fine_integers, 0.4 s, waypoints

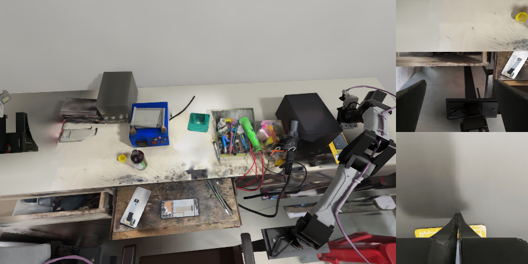R 453 -762 17, 48 -7 -87, -11 -99 2, 0. L 281 448 304, 48 0 -88, 0 -100 0, 87. Camera -19 -11 814, 52 -8 -85, -9 -100 3
45336,-76165,1738,29923,-1588,7723,0,28091,44819,30391,30437,-49,7729,8700

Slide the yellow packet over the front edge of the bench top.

42718,-75606,1347,30201,-1494,7424,0,28089,44817,30398,30435,-48,7733,8700
